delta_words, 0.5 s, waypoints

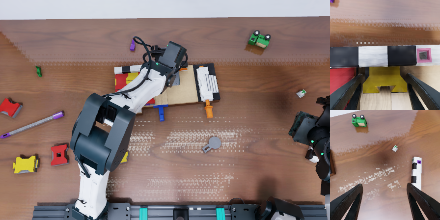R 368 589 191, 25 70 67, 94 -1 -34, 63. L -25 749 417, -5 86 51, 100 1 8, 62. Camera 794, -2 93 35, 100 2 0

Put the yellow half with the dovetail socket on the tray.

R close 1 L left 5 up 52 away 1 ccw 1 close 1
